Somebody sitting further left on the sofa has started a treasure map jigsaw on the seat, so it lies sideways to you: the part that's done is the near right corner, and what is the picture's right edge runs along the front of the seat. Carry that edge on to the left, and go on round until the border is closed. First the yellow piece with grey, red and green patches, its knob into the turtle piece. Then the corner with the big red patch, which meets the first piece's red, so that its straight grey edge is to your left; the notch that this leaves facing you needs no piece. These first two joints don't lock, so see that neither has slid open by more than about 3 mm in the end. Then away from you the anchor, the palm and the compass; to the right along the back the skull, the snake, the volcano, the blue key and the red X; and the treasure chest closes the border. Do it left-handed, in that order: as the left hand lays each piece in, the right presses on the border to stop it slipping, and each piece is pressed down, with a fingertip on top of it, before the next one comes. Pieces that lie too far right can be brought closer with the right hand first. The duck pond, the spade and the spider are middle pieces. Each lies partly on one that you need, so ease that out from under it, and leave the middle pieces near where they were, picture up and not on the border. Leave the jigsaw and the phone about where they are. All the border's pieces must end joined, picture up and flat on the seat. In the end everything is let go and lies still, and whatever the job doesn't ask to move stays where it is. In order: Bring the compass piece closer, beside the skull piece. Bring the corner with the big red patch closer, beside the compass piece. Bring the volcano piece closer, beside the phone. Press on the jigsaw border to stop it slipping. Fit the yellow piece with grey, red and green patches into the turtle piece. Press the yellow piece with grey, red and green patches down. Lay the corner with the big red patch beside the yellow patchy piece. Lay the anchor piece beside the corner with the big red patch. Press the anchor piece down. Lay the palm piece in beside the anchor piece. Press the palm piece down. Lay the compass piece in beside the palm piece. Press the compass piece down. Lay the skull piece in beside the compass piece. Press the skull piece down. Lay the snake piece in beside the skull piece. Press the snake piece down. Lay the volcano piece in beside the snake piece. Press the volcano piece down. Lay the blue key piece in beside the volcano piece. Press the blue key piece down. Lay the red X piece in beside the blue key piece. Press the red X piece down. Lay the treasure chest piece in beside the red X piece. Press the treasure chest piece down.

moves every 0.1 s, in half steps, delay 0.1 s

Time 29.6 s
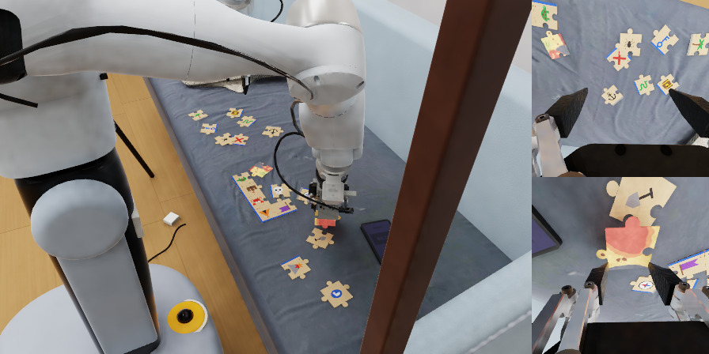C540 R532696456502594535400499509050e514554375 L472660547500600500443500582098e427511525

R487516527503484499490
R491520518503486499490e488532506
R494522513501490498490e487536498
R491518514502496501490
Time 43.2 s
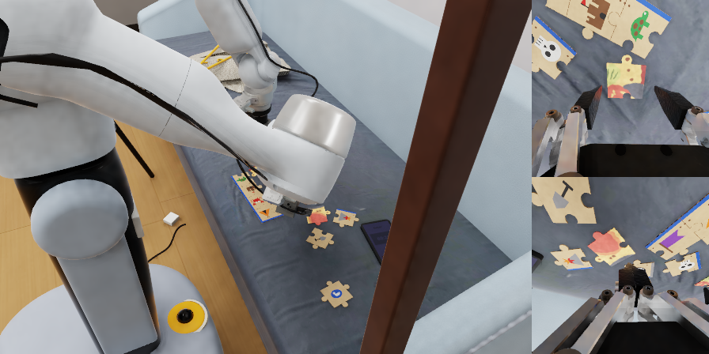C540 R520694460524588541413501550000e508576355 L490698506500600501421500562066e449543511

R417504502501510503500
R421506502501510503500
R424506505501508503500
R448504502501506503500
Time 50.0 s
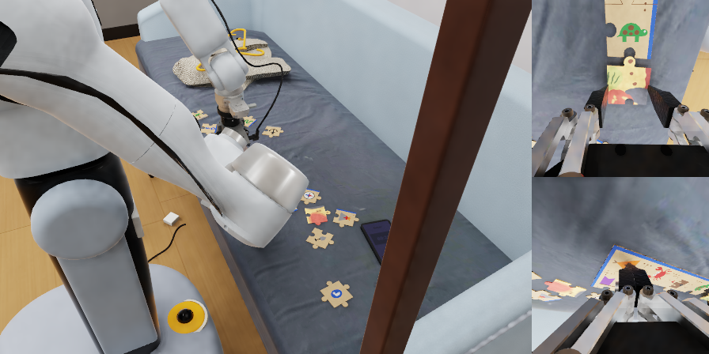C540 R494703461529588537421500562000e494594356 L470701509499600501410500457050e425550526

L502504496505500503490
L500504496
L498504499
hold
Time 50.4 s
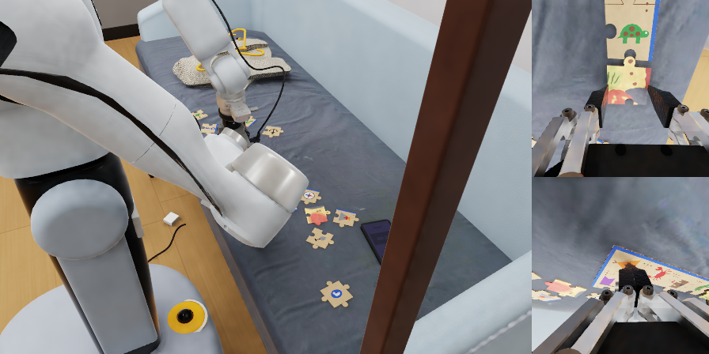C540 R494703461529588537421500562000e494594356 L471702508498600504410500457050e427551524

L502500496e516494494
L503500495e519492494
L504500497
L502500496
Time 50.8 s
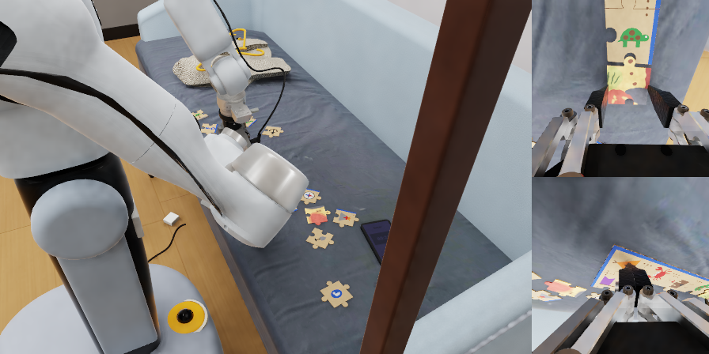C540 R494703461529588537421500562000e494594356 L471702507498600504410500456050e429550524

L502498496
Re492508494 L501498498
Re492508494
L503500499
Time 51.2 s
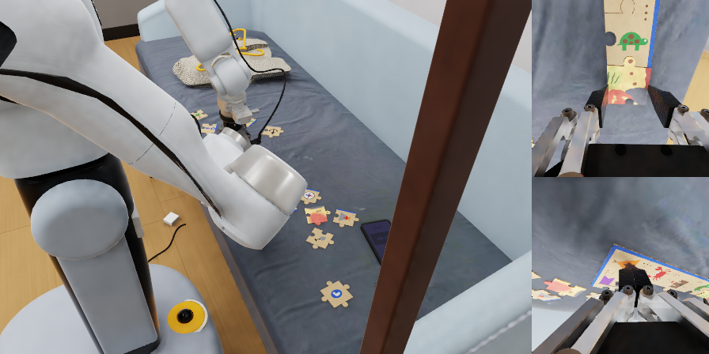C540 R494703461529588537421500562000e494595355 L471702506498600504410500456050e430550523

Le514494494
Le513492495
hold
hold
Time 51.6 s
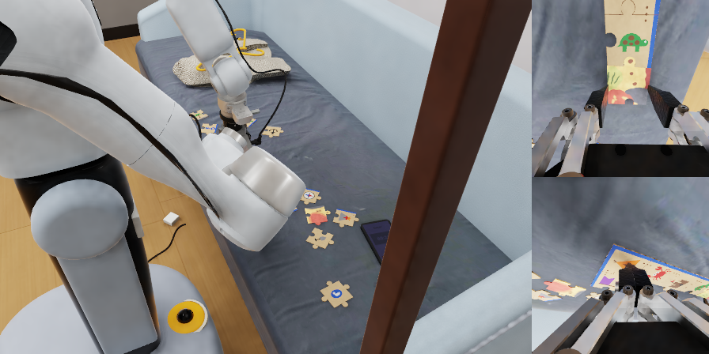C540 R494703461529588537421500562000e493595355 L472702506498600504410500456050e431550523

hold
hold
hold
R500502500 L498500499500500500514
L500500500500500500513
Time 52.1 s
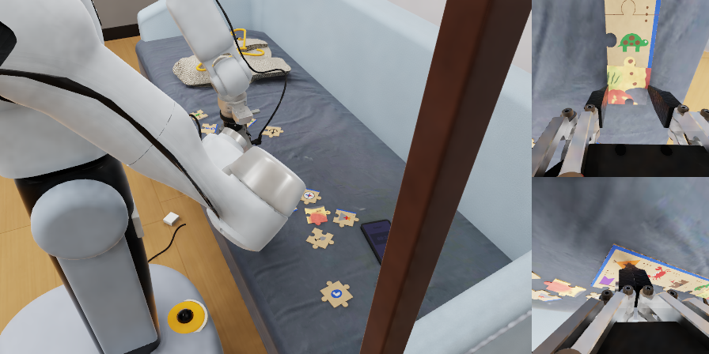C540 R494703461529588537421500562000e493595355 L472702506498600504410500456051e431549523

L500492500500500500510
L500486500
L497488501
L497498501501500503460e513492495
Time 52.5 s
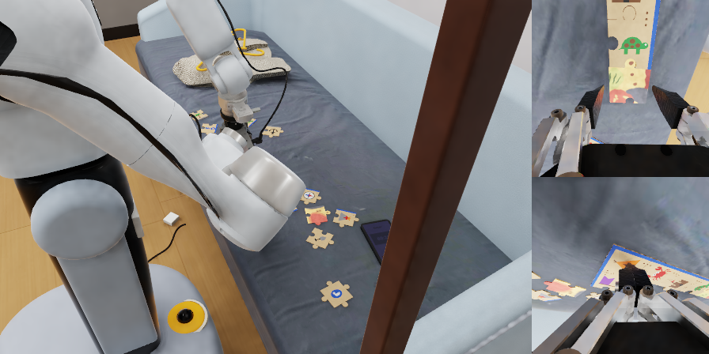C540 R494703461529588537421500562000e493595355 L472700506498600504410500457061e432548523

L497504496501500503460e518496491
L504506495500500500467
L504506497500500500486
L500508500
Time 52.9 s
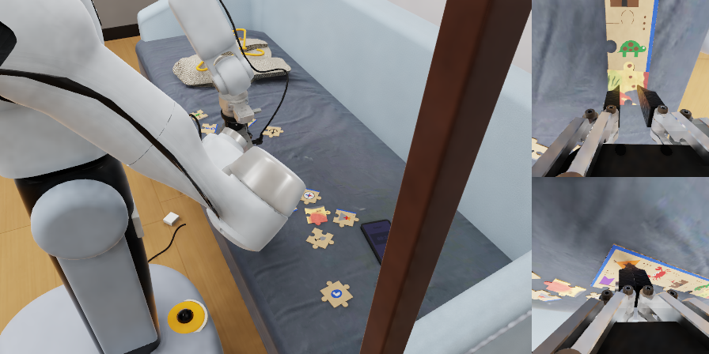C540 R494703461529588537421500562000e493595355 L473701505497600504410499456021e434548522

L498506499
L497506501
L497506501e512498493
Re494508495 L498506499e512496494
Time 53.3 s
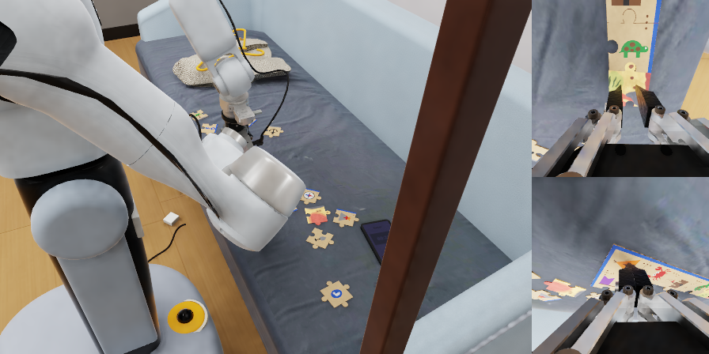C540 R494703461529588537421500562000e493595355 L473702505497600504410499456018e434548521

Re494508495 L498502504
hold
hold
hold
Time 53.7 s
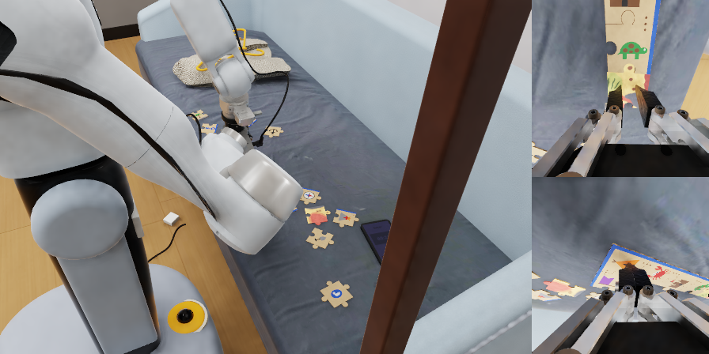C540 R494703461529588537421500562000e492596355 L473702504497600503410499456018e436548521

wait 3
R500502500 L499496502
L499490502
L516474490498504499500
L530462479496506498500
L550466466492508498540
L559478455490510497540
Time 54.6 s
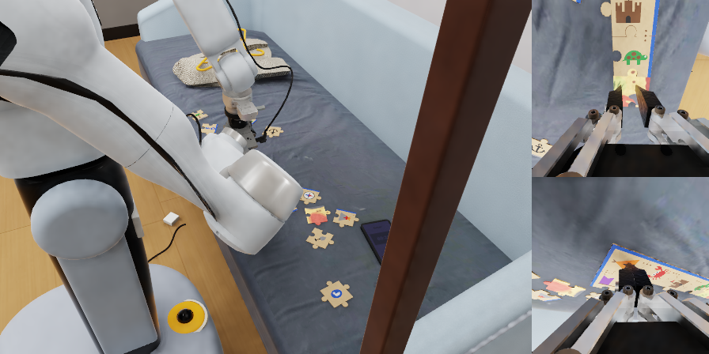C540 R494703461529588537421500562000e492596355 L476697502497600501409498459023e437545520

L561486461492510498537
L559492460492512498518
L564496460493512497507
L559498460493510497500
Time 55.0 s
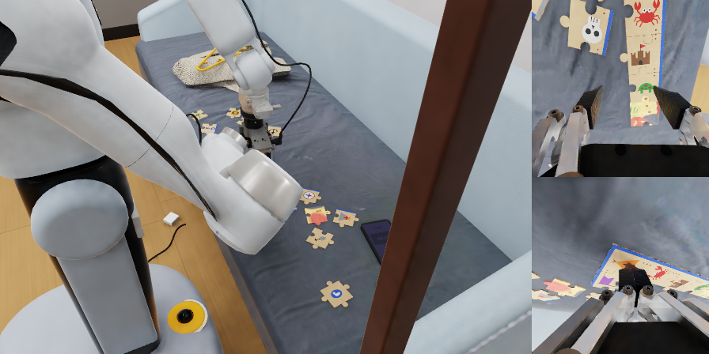C540 R494703461529588537421500562000e492596355 L488694493499600495406497467064e443545516

L555500460492510498500
L558502459492510498500
L559502460493510497500
L558502459493510497500
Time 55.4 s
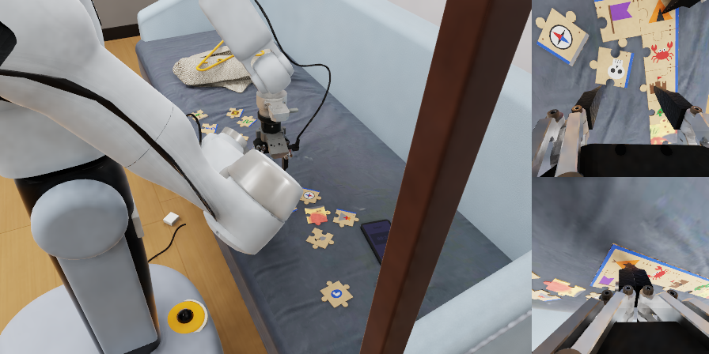C540 R494703461529588537421500562000e492596355 L499694485500599489404497474065e449547510

Re494506495 L558502459492510498500
Re492508494 L557502461492510498500e517534470
L559504460491510496500e512540470
L558506459491508496500
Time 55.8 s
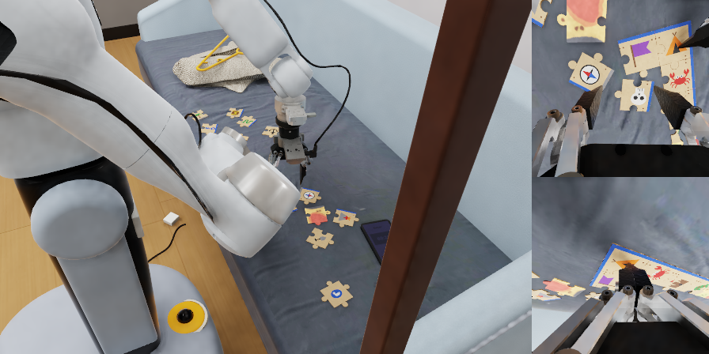C540 R494703462529588537421500562000e491597354 L511694476500599483402497482065e454552504

L551506463493506497500
L534504476495504497500
L526510484496504498500
L523516485497504501500
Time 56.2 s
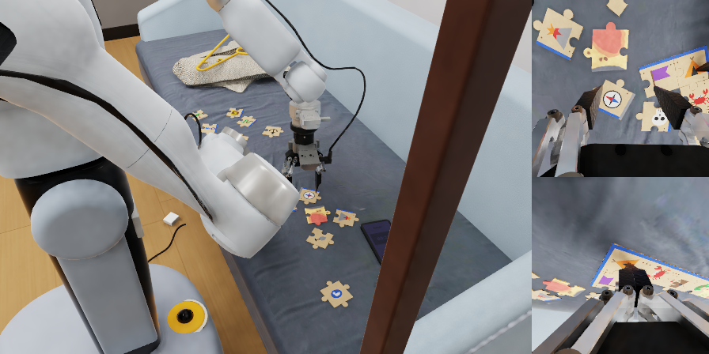C540 R494703462529588537421500562000e491597354 L520695470502598478401499487065e457558497

L522516482496504498500e499538475
L518512486e494534484
L512510488
L512508490497500501500
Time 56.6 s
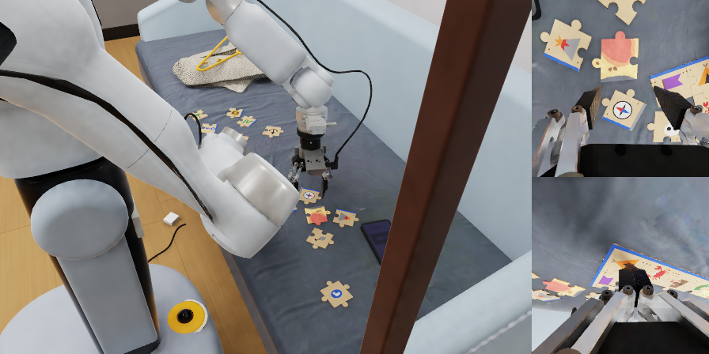C540 R494703462529588537421500562000e491597354 L524697467502597477401499489065e457563493

L512508490497502501500
L510508494498502499500
L510508494
L507506495
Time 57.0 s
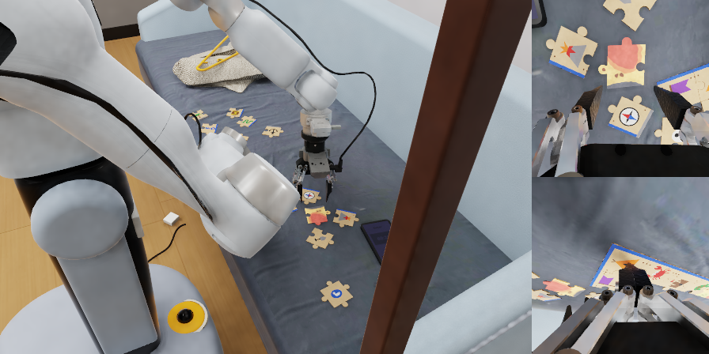C540 R494703462529588537421500562000e491597354 L526699465502597475400499491065e458566489

L502504496e494516495
Le492512503
hold
L497502501
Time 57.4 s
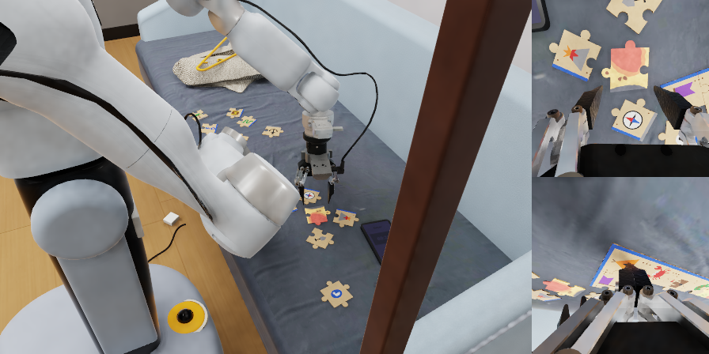C540 R494703462529588537421500562000e491597354 L527699465502597475400500491065e458568488

L496502503
L496502503
hold
hold
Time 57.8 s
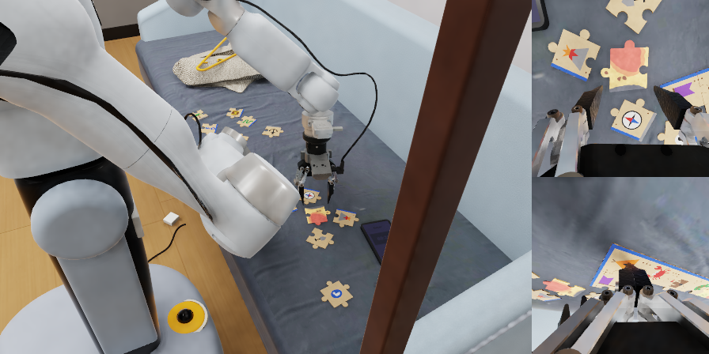C540 R494703462529588537421500562000e491597354 L527699465502597475400499491065e458568488

hold
hold
L500506500
L499512497
R500502500 L499516497
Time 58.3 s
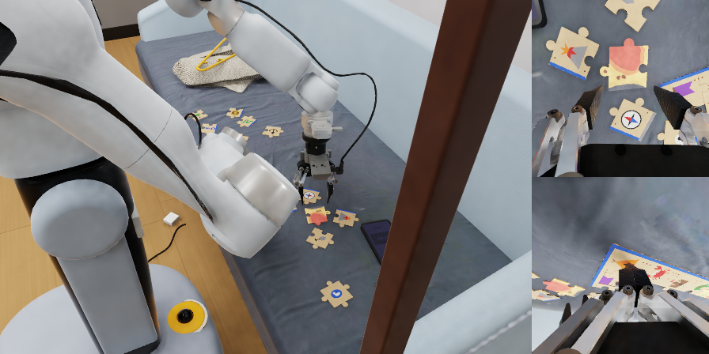C540 R494703462529588537421500562000e491597354 L526700465502597475400499490065e457569488

L500516496498502499500
L501514498
L502508501
hold
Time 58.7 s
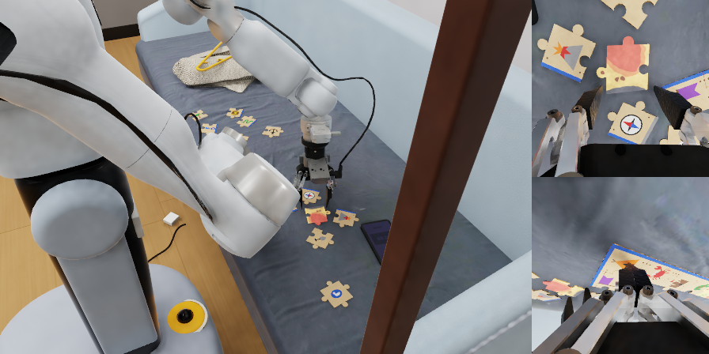C540 R494703462529588537421500562000e491597354 L526703465502597474400499491065e457571485

hold
hold
hold
hold
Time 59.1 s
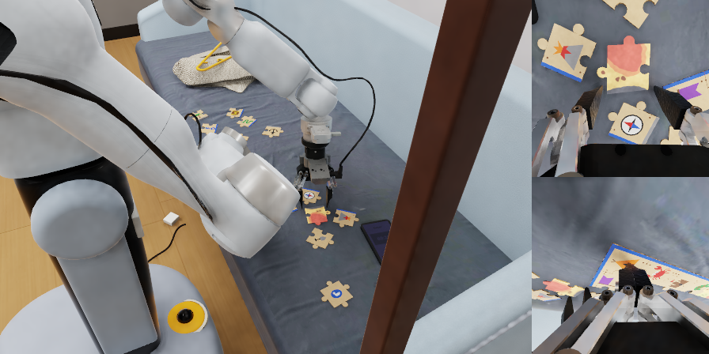C540 R494703462529588537421500562000e491597354 L526703465502597474400499491065e457572485

hold
hold
L501500498500500500475
L500500500500500500475
L500500500500500500483
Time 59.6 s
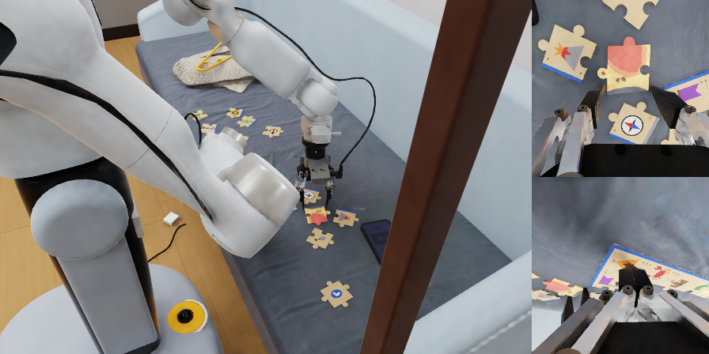C540 R494703462529588537421500562000e491597354 L526703464502597474400499491054e457571485

L499500502500500500491
L499500502500500500491
L500500500500500500491
L486480515
L471460528500496500490
L459458547
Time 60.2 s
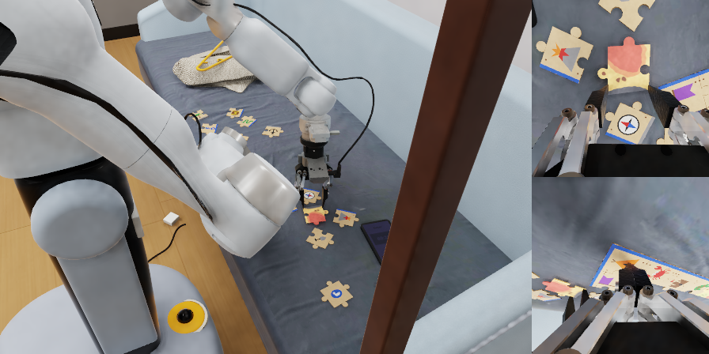C540 R494703462529588537421500562000e491597354 L524701466502597474400499491050e456569489

L452470548500496500490
L449480546500494500490
L448486548500494500490e449484564
L447488550500494500490e447488559
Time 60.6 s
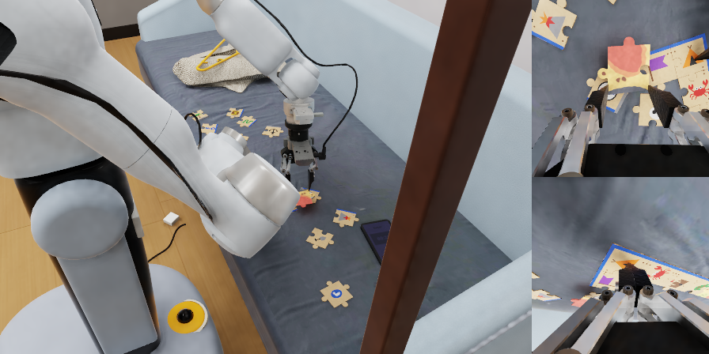C540 R494703462529588537421500562000e491597354 L515696475503597475401500487050e449561504

L450490544497492501490
L450494544500494500490
L453494551500494500490
L449498551500494500490
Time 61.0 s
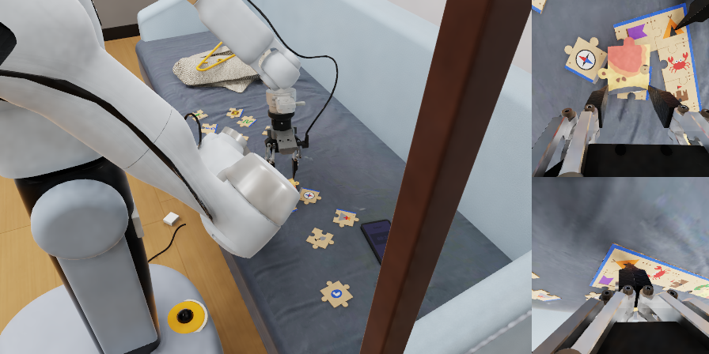C540 R494703462529588537421500562000e491597354 L505694485504597475402499483050e440558514

L448498552500494500490
L446498552500494500490
L449498551500494500490e447494532
L449498551500494500490e445496531
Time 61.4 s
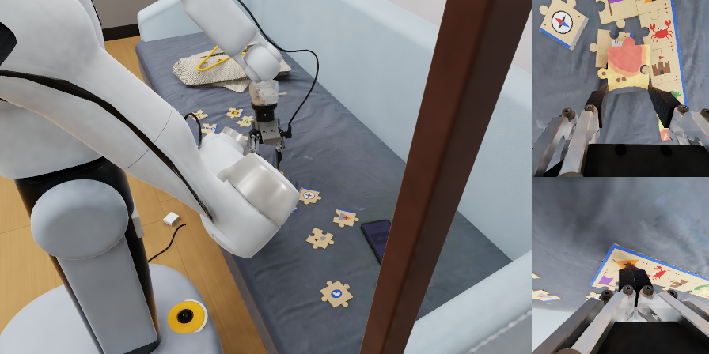C540 R494703462529588537421500562000e491597354 L495694495505597475402500479050e431556521

L449498546498492499490
L449498546500492500490
L450500549500494500490
L447502550500494500490
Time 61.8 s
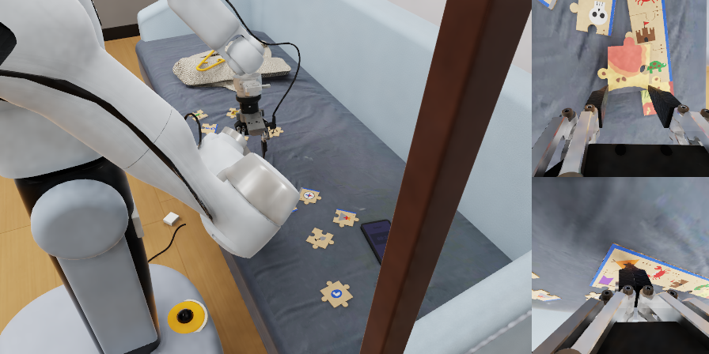C540 R494703462529588537421500562000e491597354 L485694505506597476403500474050e421554526

L447502550500494500490
L445506549499494502490
L448508548499494502490
L450510547500494500490e457504510
